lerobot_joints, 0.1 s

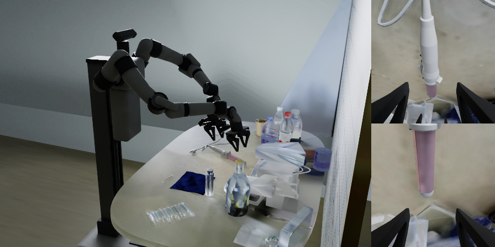R joints -42 2 -35 -64 -70 -26 -76, 593 -5 90, 25 -2 -97, 50 86 12, 54. L joints -55 43 -67 -100 -94 -48 -23, 457 82 91, 32 -20 -93, 54 84 0, 55. Camera 888 -1669 821, -31 89 -34, 95 33 0
{"right_j1.pos": -42.4, "right_j2.pos": 2.3, "right_j3.pos": -35.2, "right_j4.pos": -63.7, "right_j5.pos": -69.9, "right_j6.pos": -26.3, "right_j7.pos": -76.0, "right_grip.pos": 60, "left_j1.pos": -55.5, "left_j2.pos": 43.4, "left_j3.pos": -67.1, "left_j4.pos": -99.8, "left_j5.pos": -94.4, "left_j6.pos": -48.3, "left_j7.pos": -23.4, "left_grip.pos": 61}

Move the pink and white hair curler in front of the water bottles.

{"right_j1.pos": -42.2, "right_j2.pos": 1.8, "right_j3.pos": -35.1, "right_j4.pos": -62.8, "right_j5.pos": -69.6, "right_j6.pos": -26.1, "right_j7.pos": -76.7, "right_grip.pos": 60, "left_j1.pos": -55.5, "left_j2.pos": 42.9, "left_j3.pos": -67.3, "left_j4.pos": -99.3, "left_j5.pos": -93.9, "left_j6.pos": -49.4, "left_j7.pos": -23.7, "left_grip.pos": 62}
